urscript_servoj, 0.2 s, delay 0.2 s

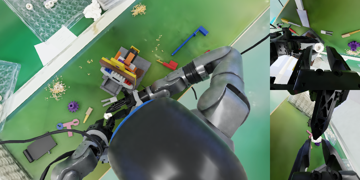R joints -30 -50 71 -18 -10 -12 -9, 177 33 123, 32 92 -23, 75 -10 66, 23. L joints -38 82 -50 -48 65 -30 -30, 171 53 131, 28 -55 -79, 47 79 -38, 32. Camera 91 14 765, 14 -13 -98, -69 -72 0
servoj([-0.5178, -0.8802, 1.2363, -0.3092, -0.1745, -0.2090, -0.1494]) # right
rq_move(184) # right
servoj([-0.6703, 1.4279, -0.8699, -0.8460, 1.1403, -0.5231, -0.5246]) # left
rq_move(156) # left

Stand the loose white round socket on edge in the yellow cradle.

servoj([-0.5183, -0.8731, 1.2377, -0.3090, -0.1764, -0.2101, -0.1498]) # right
rq_move(255) # right
servoj([-0.6707, 1.4540, -0.8601, -0.8605, 1.1244, -0.5184, -0.5174]) # left
rq_move(157) # left
